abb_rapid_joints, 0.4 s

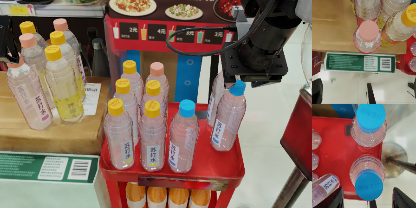R joints 12 85 84 -69 5 11, 322 -176 217, 36 -2 -93, 0 -100 2, 52. L joints 13 78 98 -83 7 12, 281 278 306, 47 -1 -88, 1 -100 1, 98. Camera -85 1 551, 72 -2 -70, -1 -100 1
T_ROB_R: MoveAbsJ [12.2,84.8,84.4,-69.0,5.4,10.9], vmax, fine, tool0;
T_ROB_R: g_MoveTo 52.3;
T_ROB_L: MoveAbsJ [13.5,77.8,97.8,-82.7,6.8,11.6], vmax, fine, tool0;
T_ROB_L: g_MoveTo 98.1;

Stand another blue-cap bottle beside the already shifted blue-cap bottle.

T_ROB_R: MoveAbsJ [11.8,84.0,80.7,-63.9,4.6,10.6], vmax, fine, tool0;
T_ROB_R: g_MoveTo 53.2;
T_ROB_L: g_MoveTo 98.2;
